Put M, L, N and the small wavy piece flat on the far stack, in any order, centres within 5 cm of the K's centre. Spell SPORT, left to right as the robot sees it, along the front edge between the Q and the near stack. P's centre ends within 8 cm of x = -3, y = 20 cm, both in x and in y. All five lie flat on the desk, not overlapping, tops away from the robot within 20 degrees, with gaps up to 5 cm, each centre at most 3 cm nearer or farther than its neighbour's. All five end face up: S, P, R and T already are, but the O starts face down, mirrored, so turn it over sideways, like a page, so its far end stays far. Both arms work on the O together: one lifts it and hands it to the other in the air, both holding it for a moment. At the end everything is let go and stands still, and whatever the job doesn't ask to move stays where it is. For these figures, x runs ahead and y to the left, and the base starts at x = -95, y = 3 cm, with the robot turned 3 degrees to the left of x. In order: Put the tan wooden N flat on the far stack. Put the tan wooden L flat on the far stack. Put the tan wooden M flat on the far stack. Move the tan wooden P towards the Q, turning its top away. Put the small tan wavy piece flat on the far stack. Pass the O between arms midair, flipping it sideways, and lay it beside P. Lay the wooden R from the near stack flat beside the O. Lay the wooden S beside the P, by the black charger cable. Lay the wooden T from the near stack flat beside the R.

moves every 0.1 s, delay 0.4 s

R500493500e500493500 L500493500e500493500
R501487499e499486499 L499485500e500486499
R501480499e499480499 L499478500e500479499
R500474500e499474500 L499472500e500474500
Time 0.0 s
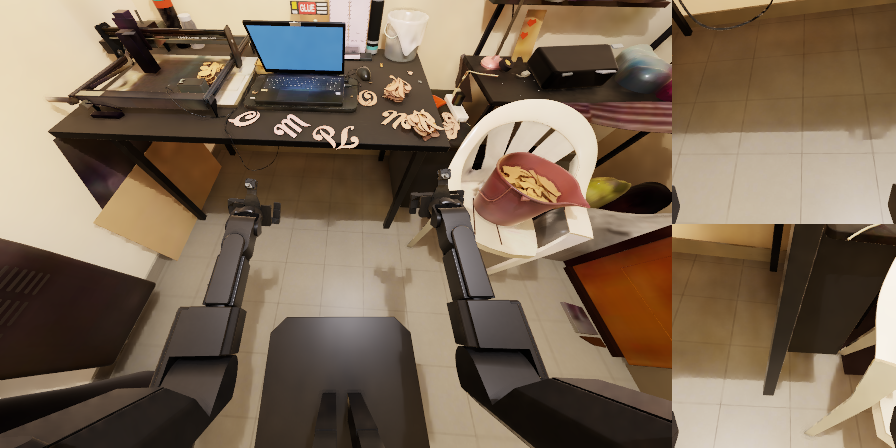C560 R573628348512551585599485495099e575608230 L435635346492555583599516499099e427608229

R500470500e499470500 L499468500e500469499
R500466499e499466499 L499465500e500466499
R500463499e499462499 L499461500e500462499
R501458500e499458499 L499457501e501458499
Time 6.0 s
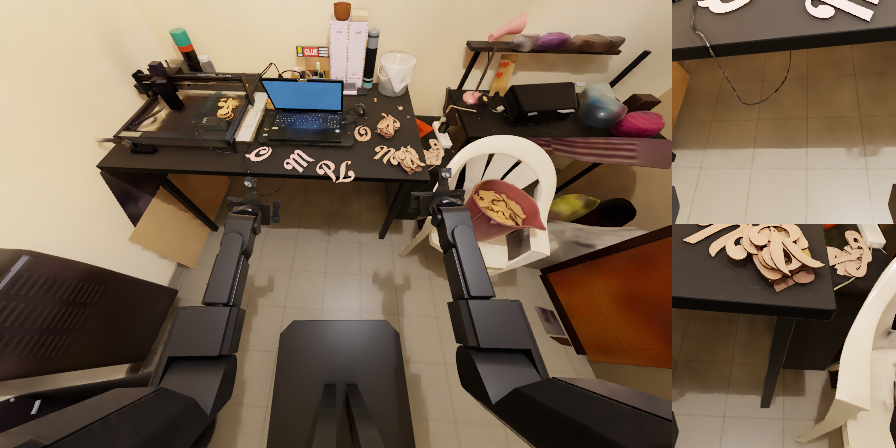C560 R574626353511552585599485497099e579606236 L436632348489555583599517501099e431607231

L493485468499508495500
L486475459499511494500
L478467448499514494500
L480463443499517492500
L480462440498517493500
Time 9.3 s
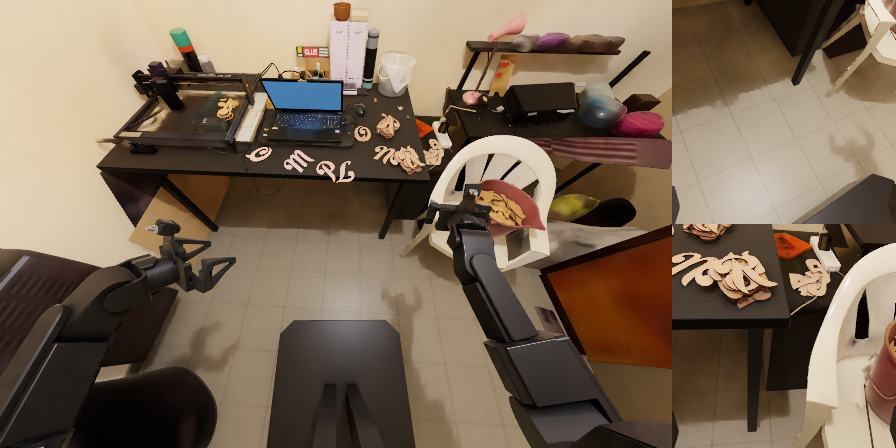C560 R582616336519538590598488484099e598599221 L430612296552559562584478451099e396579190

R489494441491497507500e538460488
R492495444490498506500e533462493
R494495449490499504500e528465497
R495497456490498503500e522471499
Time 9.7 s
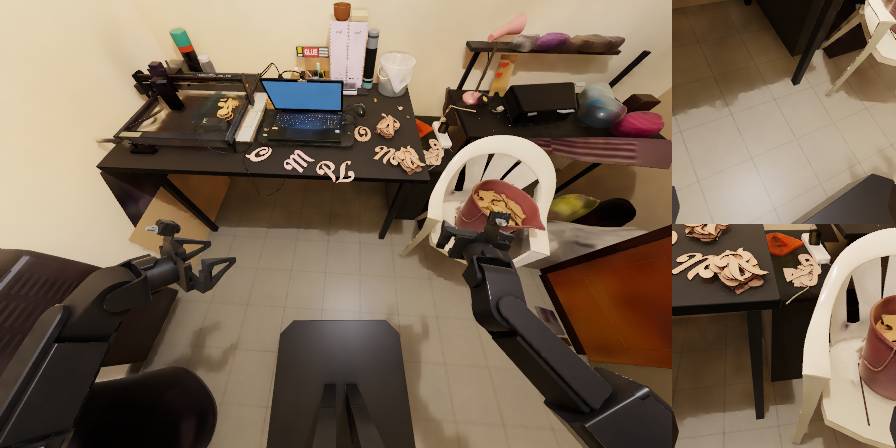C560 R582611313519539590598495481099e615586211 L430612296552559562584478451099e396579190

R495498466491498503500e517476500
R498498478494498502500e511484501
R496498491497498502500e507491503
R499499496
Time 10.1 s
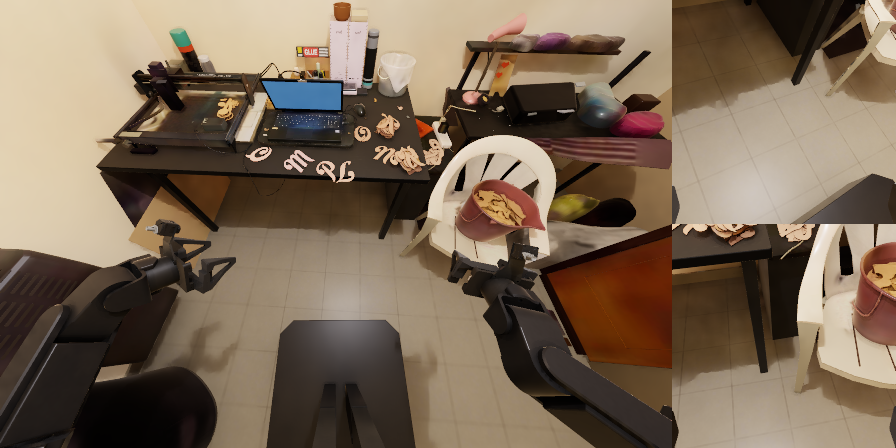C560 R582611292519551584598499479099e626574207 L430612296552559562584478451099e396579190

R499498499
hold
hold
hold
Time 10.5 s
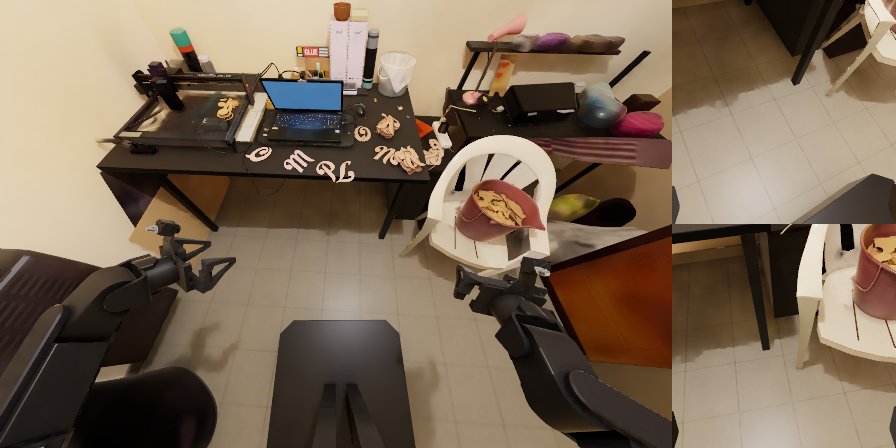C560 R582611285517557581598500479099e629569206 L430612296552559562584478451099e396579190

B505500502
B510500503
B515500504
B519500504
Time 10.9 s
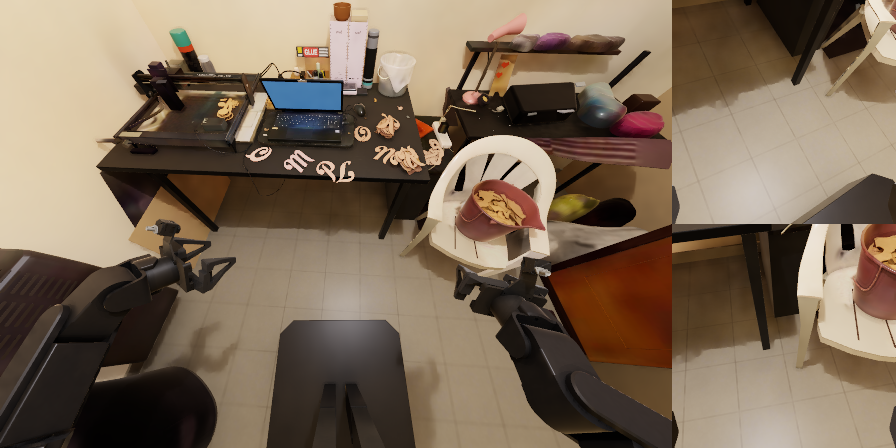C560 R582610285517557581598500479099e630569207 L430612296552559562584478451099e396579190

B521500504
B521500504
B521500504
B520500504
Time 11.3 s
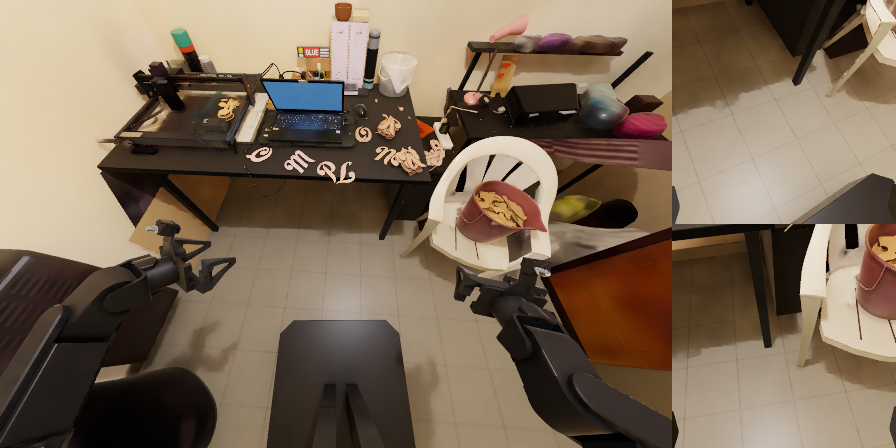C560 R585614279517557580598500480099e633572202 L434616292552559562584478451099e399583186

B520501505
B520501505
B520501504
B520501504
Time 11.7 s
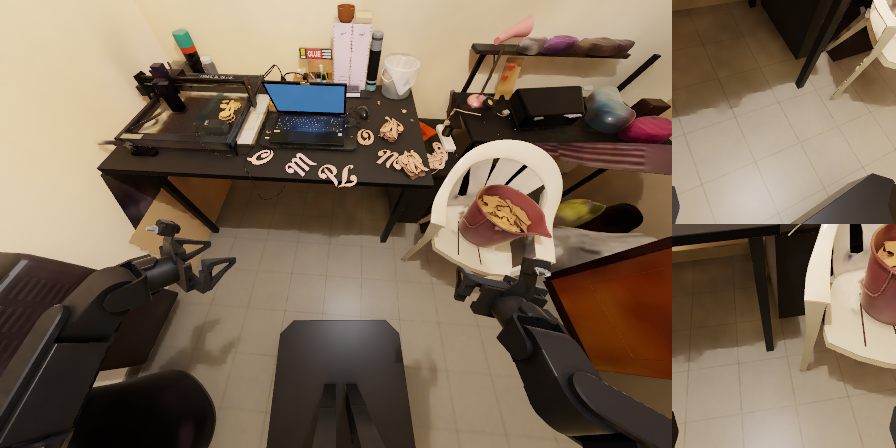C560 R585610282517558580598500480099e633567205 L433611294552559562584478451099e399578189

B521501504
B521501504
B521501504
B521501504
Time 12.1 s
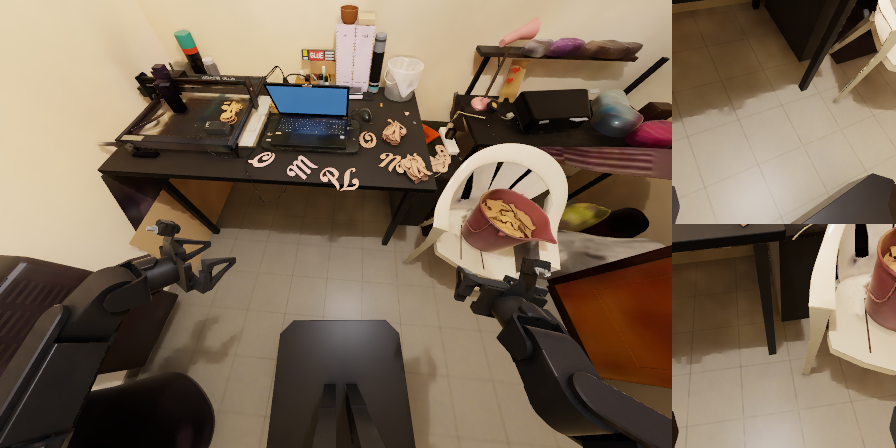C561 R584611284517558580598500479099e632569206 L432612297552559562584478450099e397580191

B520501504
B520501504
B520501504
B520501504
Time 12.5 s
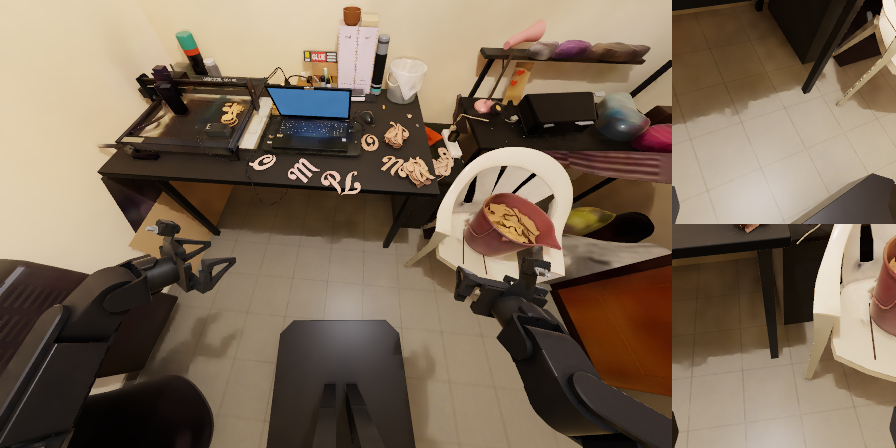C559 R586609284517558580598500479099e634566206 L435610297552559562584478450099e400577192

B520501504
B520502505
B521502504
B521502504
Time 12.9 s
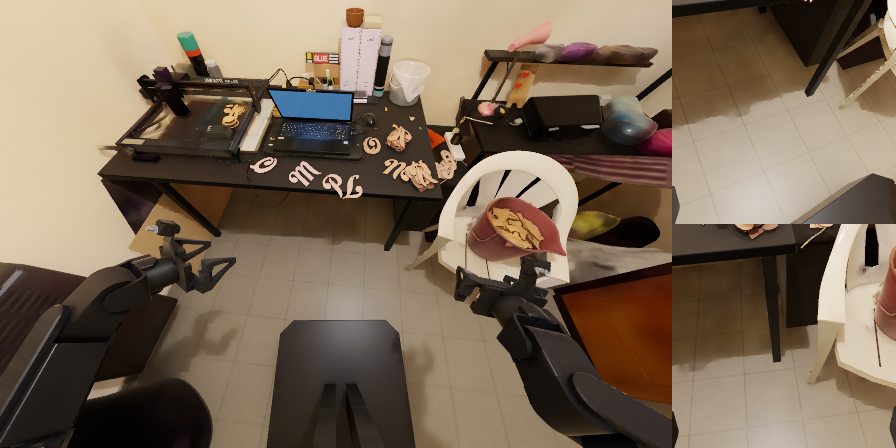C560 R584612284517558580598500479099e632569206 L433613298553559562584478450099e397580192

B521501504
B521501504
B520501504
B520501505
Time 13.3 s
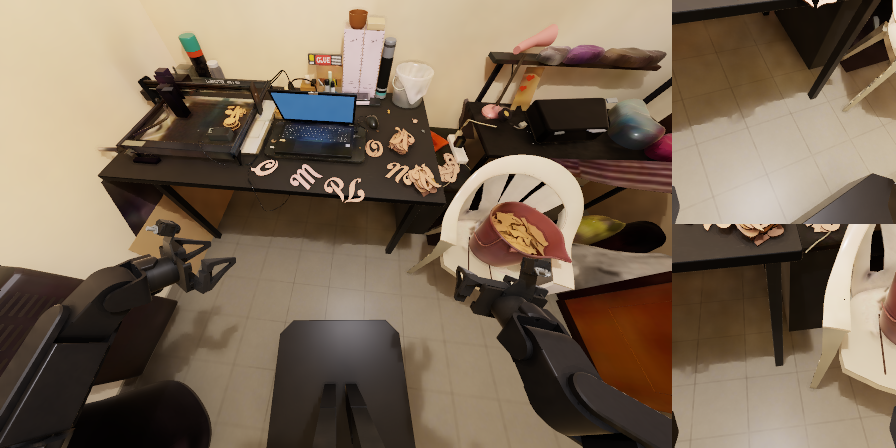C560 R581608285517558580598500479099e629566207 L430609298552559562584478450099e395577192

B520501505
B520501504
B520501504
B520501504
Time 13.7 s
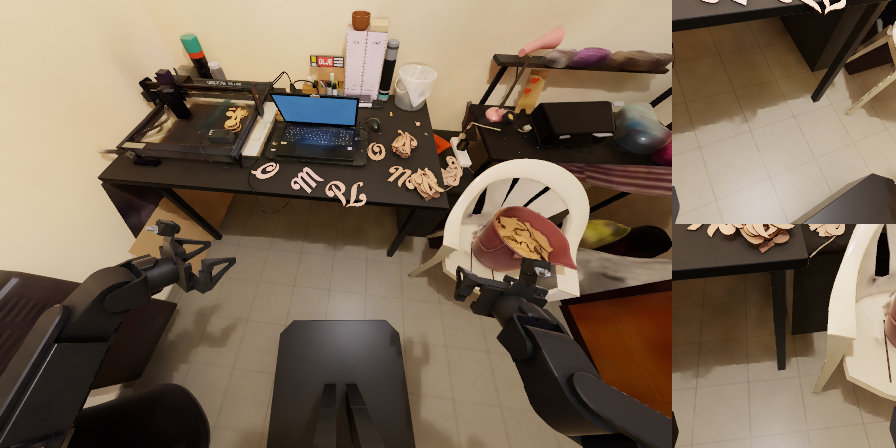C560 R585609280517558580598500480099e634566203 L434610293552559562584478451099e399577187

B521501504
B521501504
B521502504
B521502504
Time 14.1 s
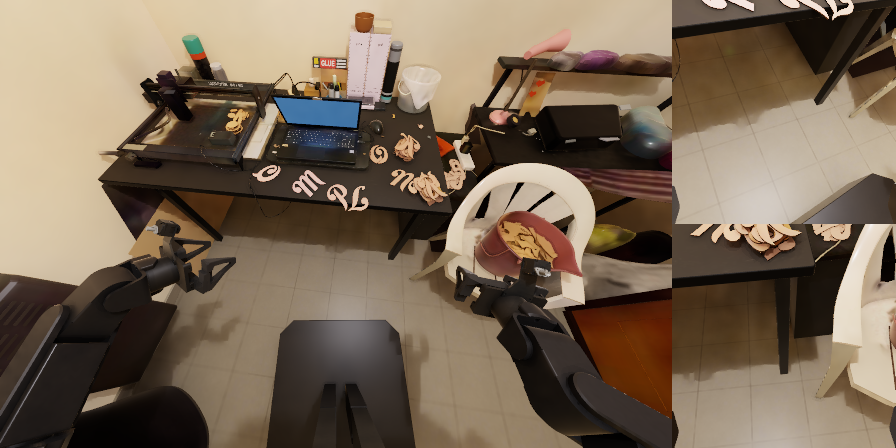C560 R582611286516558580598500480099e631568209 L430612298552559562584478451099e397580191

B520502504
B520501504
B520501504
B520501504
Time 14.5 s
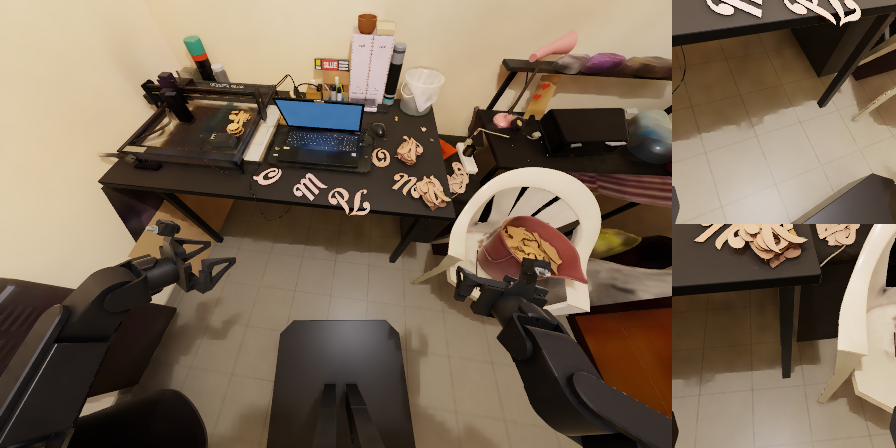C560 R583615282517558580598500480099e631572204 L432616294552559562584478450099e397583188

B520501505
B521501505
B521501504
B521501504
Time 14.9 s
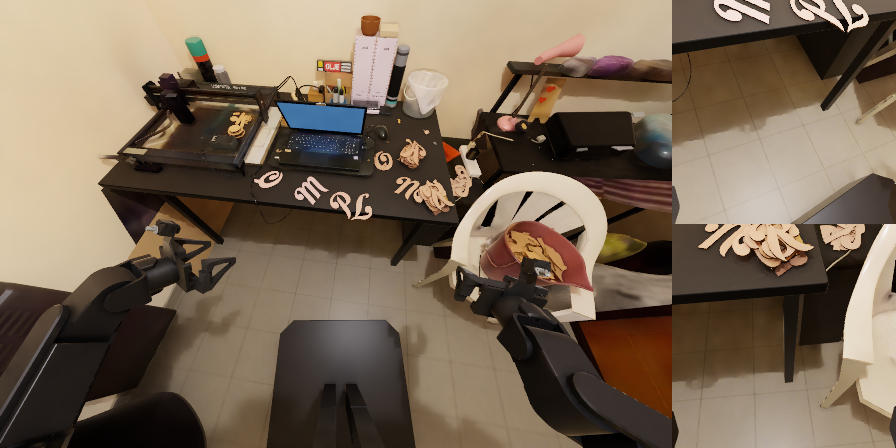C560 R587608283517558580598500480099e635565205 L435609295552559562584478451099e401576189

B521501504
B520501504
B520501504
B520501504
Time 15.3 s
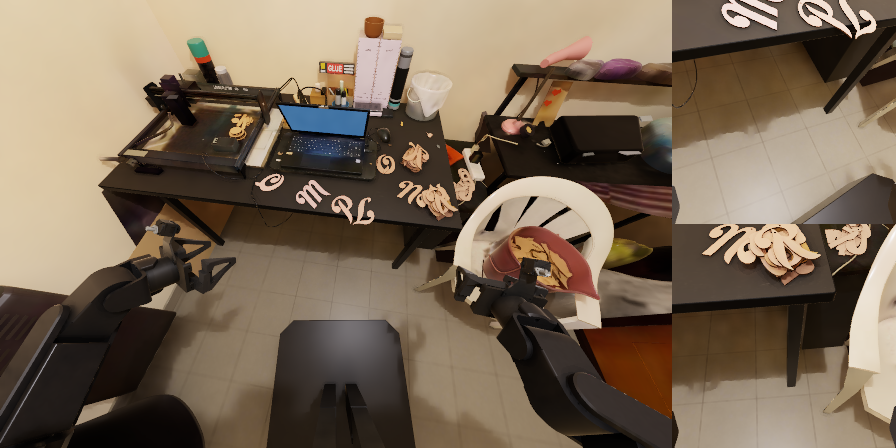C561 R585610279518558580598500479099e632567201 L433611293553559561583478450099e398578187

B520501504
B520502504
B521502504
B521502504
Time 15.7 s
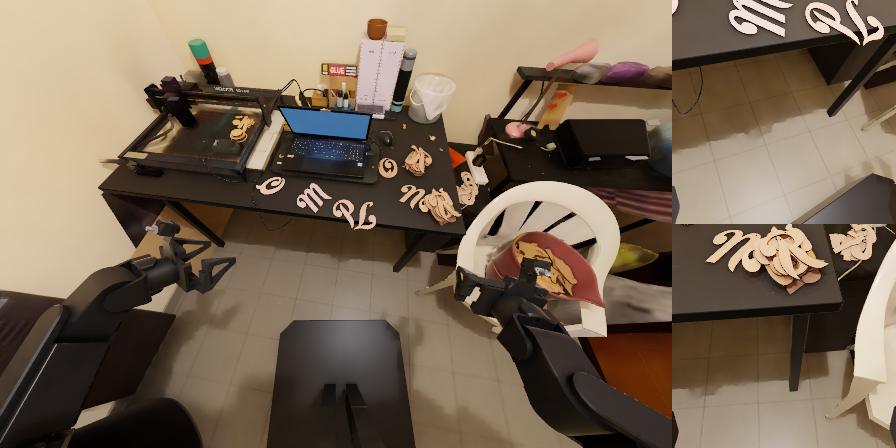C559 R583611287516558580598500480099e631569210 L431613298552559562584478451099e397580192

B521501505
B521501504
B520501504
B520501504
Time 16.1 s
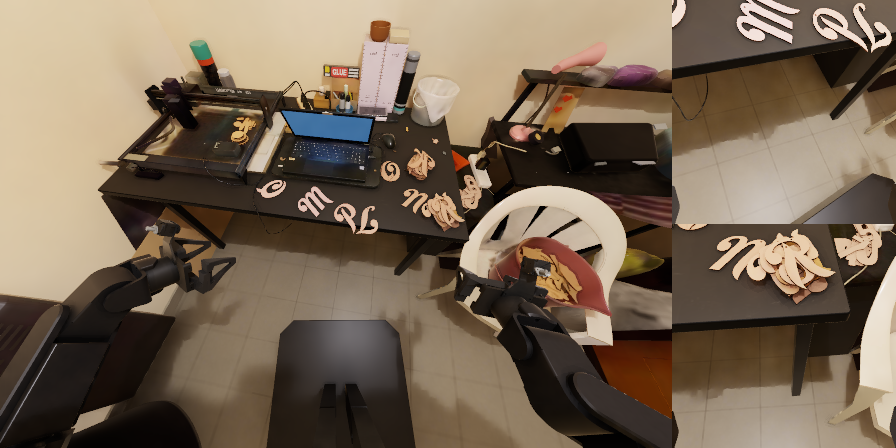C560 R583613284517558580598500480099e631571206 L432614296552559562584478450099e397582190

B520501504
B520501504
B521501504
B521501505
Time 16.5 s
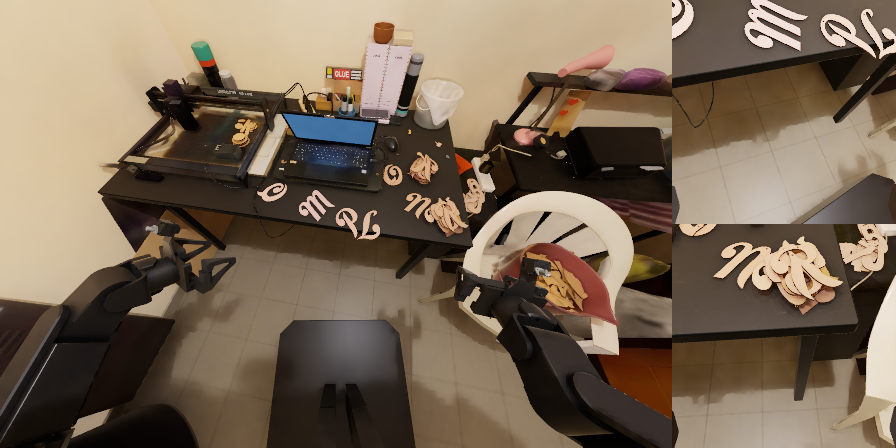C561 R581612279515558580598500481099e630570202 L429614289551559563585478452099e397581182

B521501505
B521501504
B520501504
B520501504
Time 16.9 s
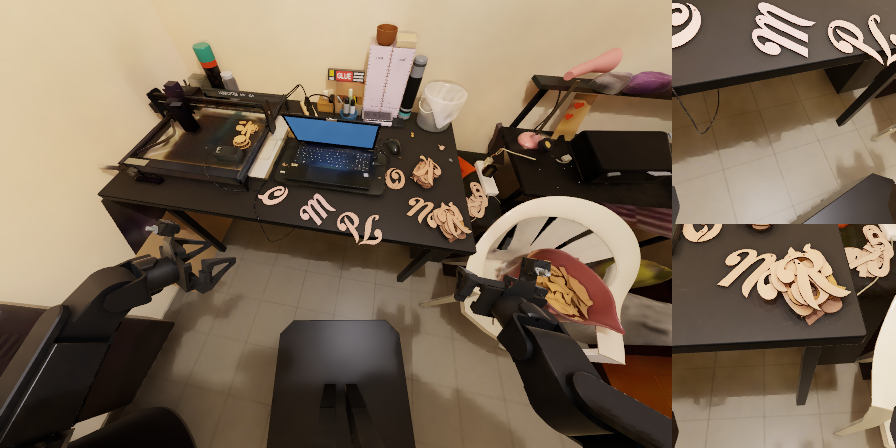C561 R581612282517558580598500479099e629570205 L430613295552559562584478450099e395581190

B520501504
B520501504
B520501504
B521501504
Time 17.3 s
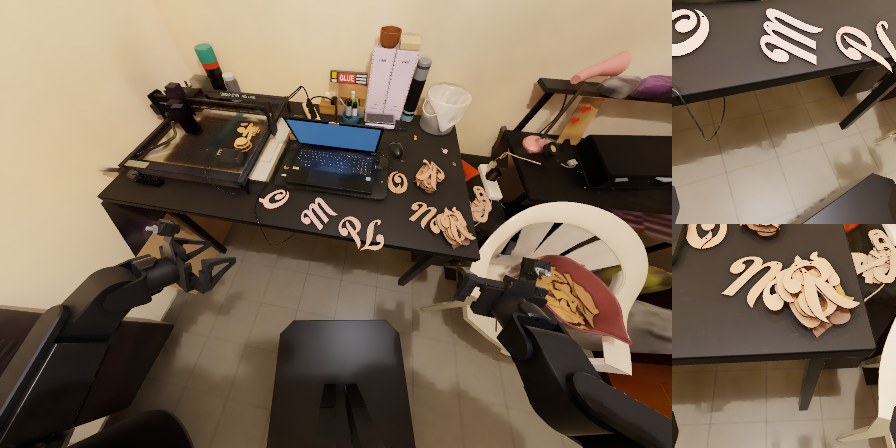C561 R585608281517558580598500480099e633566203 L434609293552559562584478451099e399577187

B521502504
B521502504
B521502504
B520501504
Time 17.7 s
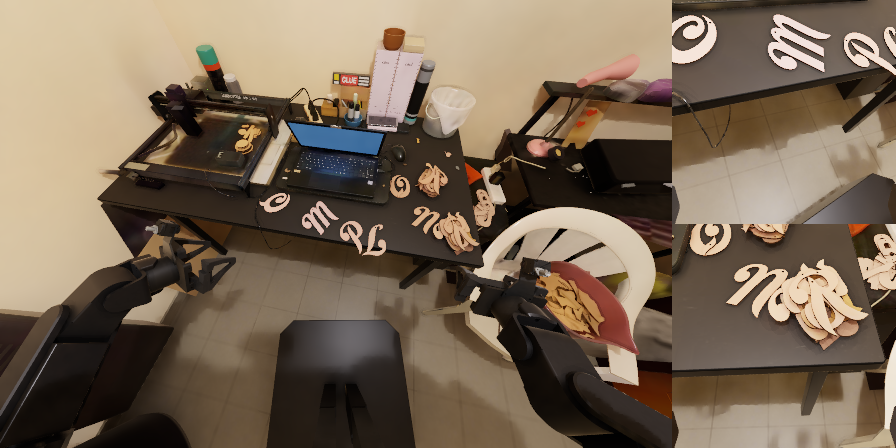C560 R581609282516558580598500480099e630566205 L430610294552559562584478451099e396577188

B520501504
B520501505
B520501504
B521501504
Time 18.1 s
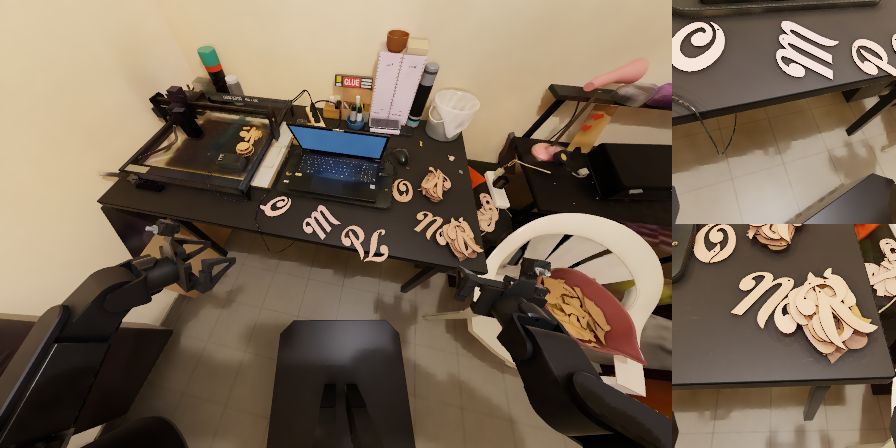C559 R583610284517558580598500479099e631568206 L432612296552559562584478450099e397579191

B521501504
B521501504
B521501504
B520501505
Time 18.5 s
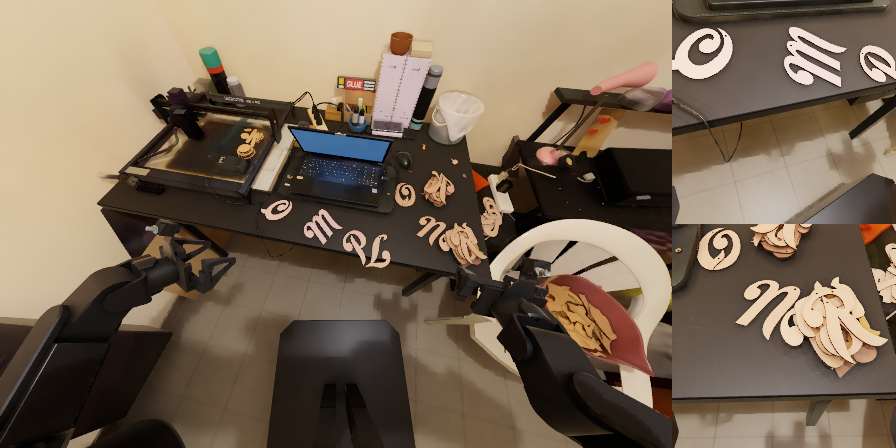C559 R580610285516558580598500480099e628568207 L428612297552559562584478451099e394579191

B520501504
B520501504
B520501504
B521501504
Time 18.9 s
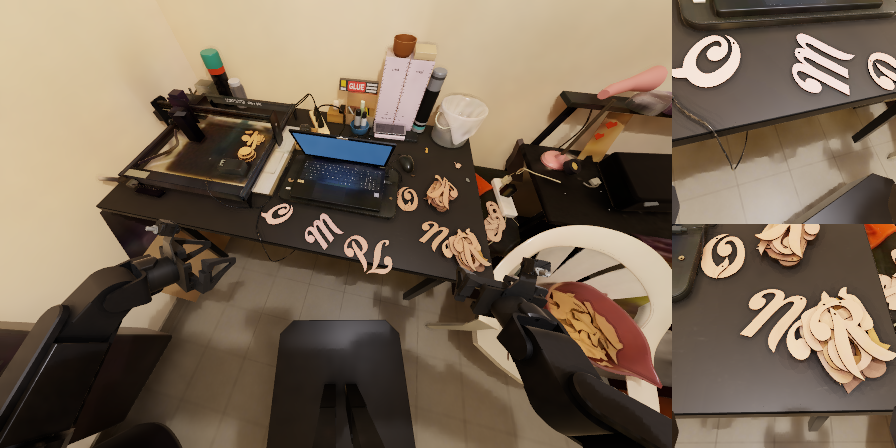C560 R585613282518558580598500479099e632570204 L433614296553559561583478449099e398581190

B521501504
B521501504
B521501505
B520501505
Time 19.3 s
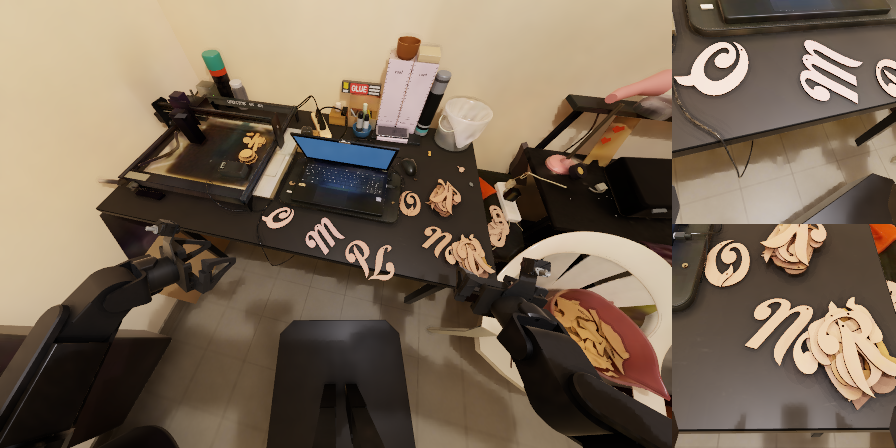C560 R578610284517558580598500480099e625568207 L426611297552559562584478450099e391579191

B520501504
B520501504
B520501504
B521501504
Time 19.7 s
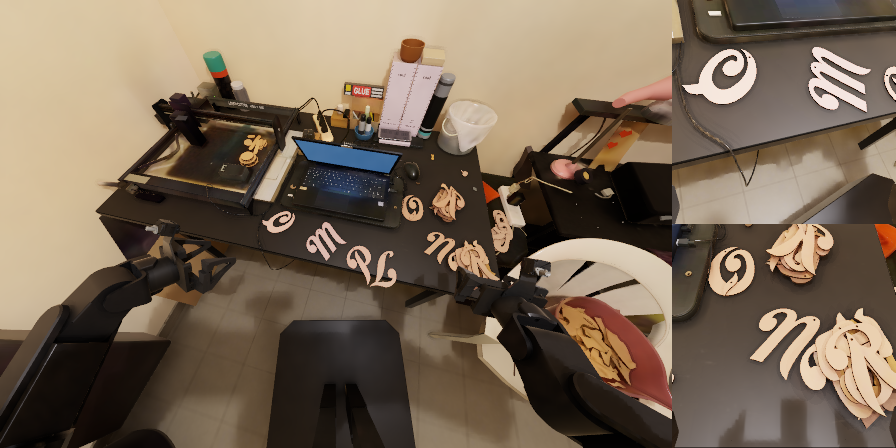C560 R581610282517558580598500479099e629567204 L430611295552559562584478450099e395578189

B521501504
B521501504
B521501504
B520501504
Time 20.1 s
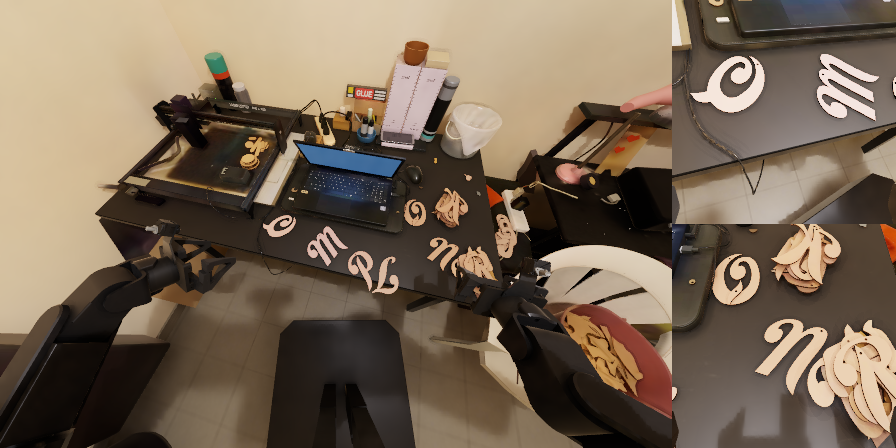C561 R584611284516558580598500481099e633569207 L432613295551559563585478451099e399580188

B520501504
B520501505
B520501505
B521501504
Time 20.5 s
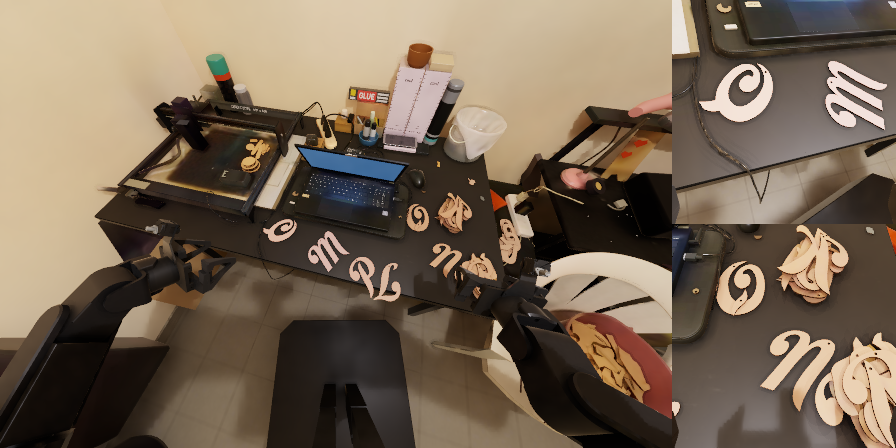C560 R578610281517558580598500479099e626568203 L427612294552559562584478450099e391579189

B516501503
B511501502
B506501501
hold
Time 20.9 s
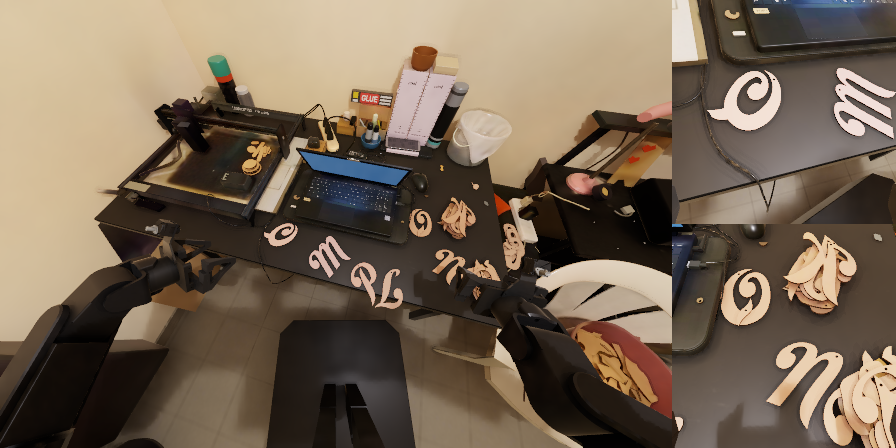C560 R584609284517558580598500479099e632567206 L432611297552559562584478450099e397578191

hold
hold
R500505503496502502460
R501510505493505504460
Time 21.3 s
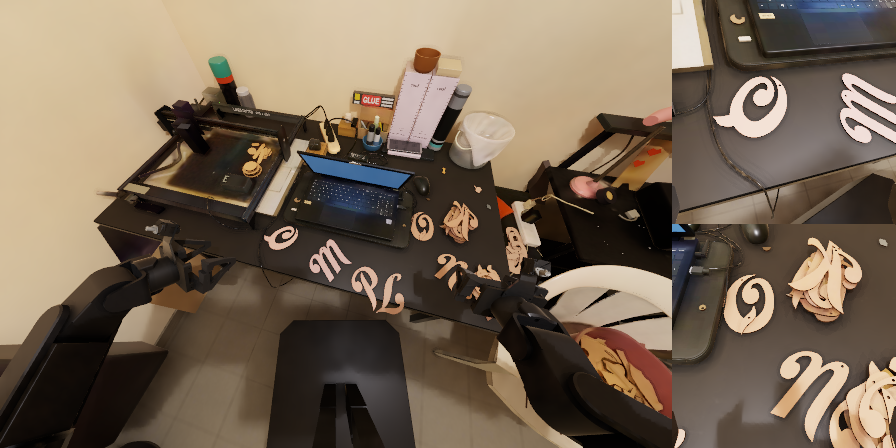C559 R581615286516558580598500480099e630573209 L430617298552559562584478451099e396584192

R502515513489510508460
R503524514483515512467
R504530522480519514483
R506535525477521516495e481528537
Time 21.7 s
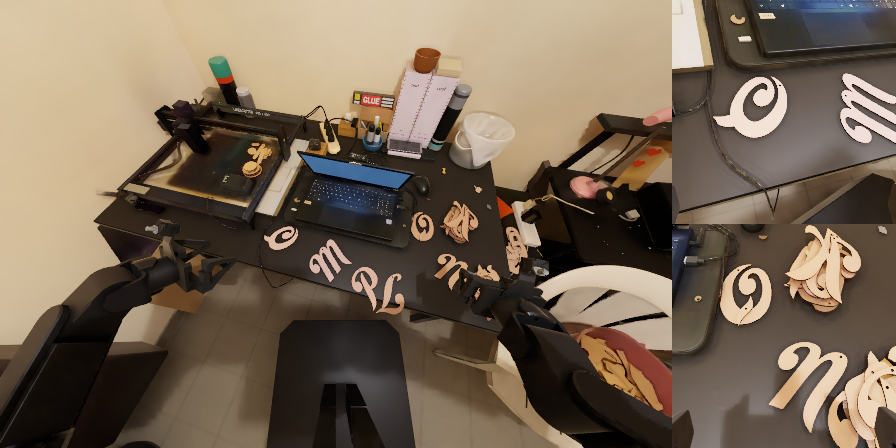C559 R582617286517562577598500478075e630574210 L430617298552559562584478451099e396584192

R509534531477523515500e481524541
R510537528475525515500
R510539527474523515500
R512540525474524514500
